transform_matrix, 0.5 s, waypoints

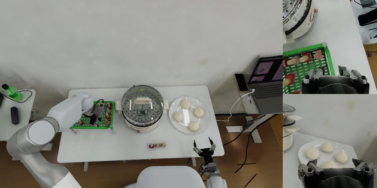R 389 -383 174, 95 -2 -32, 7 -96 25, 90. L 492 283 226, -2 -9 -100, -96 29 0, 38. Camera 76 37 1348, 49 -3 -87, -3 -100 1
right matrix: 0.316 0.070 0.946 0.389 0.262 -0.965 -0.016 -0.383 0.912 0.253 -0.324 0.174; gripper: 0.090
left matrix: -0.291 -0.956 -0.024 0.492 -0.952 0.292 -0.087 0.283 0.090 -0.003 -0.996 0.226; gripper: 0.038

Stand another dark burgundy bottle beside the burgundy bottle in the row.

left matrix: -0.405 -0.914 -0.033 0.540 -0.912 0.406 -0.063 0.440 0.071 0.004 -0.997 0.234; gripper: 0.039
